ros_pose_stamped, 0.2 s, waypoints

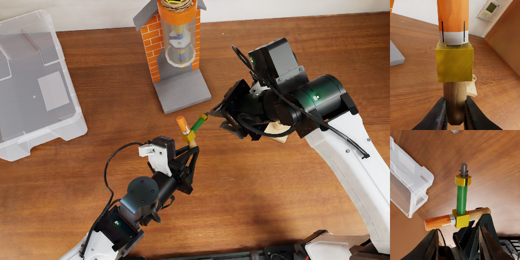R 287 -45 282, 23 57 -79, -58 -57 -58, 33. L 250 15 189, 74 -64 -21, -47 -71 53, 15. Camera 23 29 893, 37 -3 -93, -8 -100 0
right_pose: {position: {x: 0.2874, y: -0.0445, z: 0.2825}, orientation: {x: -0.887, y: 0.329, z: -0.011, w: 0.324}}
right_gripper: {position: 0.0333}
left_pose: {position: {x: 0.2504, y: 0.0154, z: 0.1887}, orientation: {x: 0.776, y: -0.056, z: 0.504, w: 0.376}}
left_gripper: {position: 0.0149}

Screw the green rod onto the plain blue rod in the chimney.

right_pose: {position: {x: 0.2863, y: -0.0331, z: 0.2720}, orientation: {x: -0.884, y: 0.344, z: -0.006, w: 0.317}}
right_gripper: {position: 0.0325}
left_pose: {position: {x: 0.2506, y: 0.0169, z: 0.1966}, orientation: {x: 0.767, y: -0.044, z: 0.514, w: 0.382}}
left_gripper: {position: 0.0000}
